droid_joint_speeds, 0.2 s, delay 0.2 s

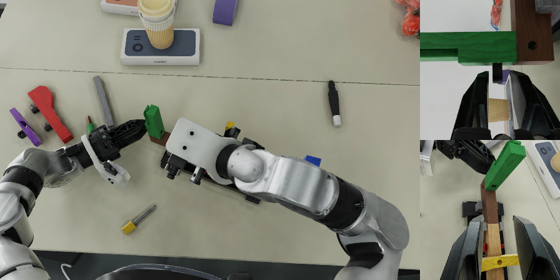R joints -67 -35 36 -28 65 79 -8, 287 47 159, 44 64 -63, 90 -30 32, 23. L joints -46 55 -66 52 50 -45 59, 344 151 72, 62 -79 -2, 0 3 -100, 18. Camera 62 -18 683, 41 6 -91, 14 -99 0

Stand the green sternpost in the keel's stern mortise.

[0.00, 0.00, 0.00, 0.00, 0.00, 0.00, 0.00, 0.71, 0.10, 0.16, -0.05, 0.03, 0.12, -0.06, 0.27, 0.78]
